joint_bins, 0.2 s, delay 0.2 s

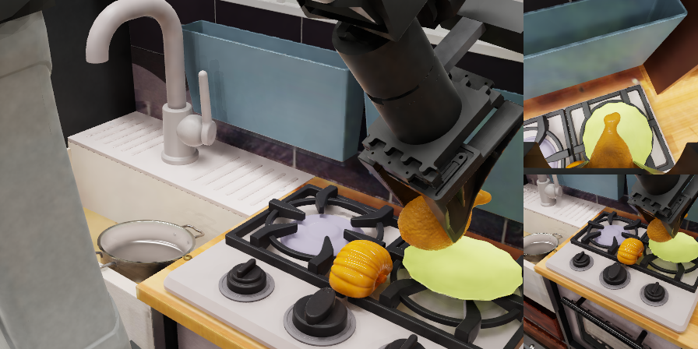R joints -8 83 58 -27 7 9, 343 -62 90, 58 -20 -79, -32 -95 0, 45. Camera -146 -274 398, 69 56 -46, 63 -77 0

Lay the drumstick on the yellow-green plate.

127 138 129 128 127 127 4
